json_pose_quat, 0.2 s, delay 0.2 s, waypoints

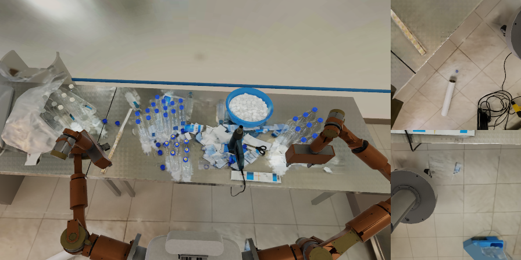R 358 -445 405, 4 -2 -100, 0 -100 2, 84. L 359 419 392, 19 -3 -98, -73 -68 -12, 84. Camera -82 0 1304, 56 1 -83, 4 -100 1
{"right": {"position": [0.358, -0.445, 0.405], "rotation": [0.009, 1.000, 0.002, 0.020], "gripper": 0.084}, "left": {"position": [0.359, 0.419, 0.392], "rotation": [0.024, -0.912, 0.400, -0.091], "gripper": 0.084}}

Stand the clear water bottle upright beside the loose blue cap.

{"right": {"rotation": [0.008, 1.000, 0.000, 0.019]}, "left": {"position": [0.400, 0.181, 0.352], "rotation": [-0.173, -0.838, 0.518, 0.012]}}
